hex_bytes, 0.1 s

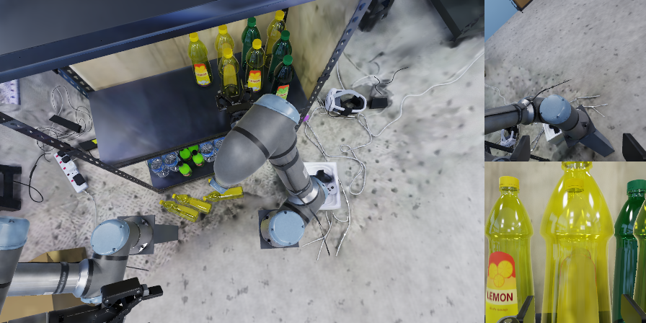R -43 853 547, -23 -8 97, 97 -1 23, 82. L -164 539 -149, 77 64 7, -29 45 -84, 87. Camera 1677, 0 97 26, 100 0 0

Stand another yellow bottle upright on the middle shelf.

7F470A72A86F7F57C0126800800800800800800010
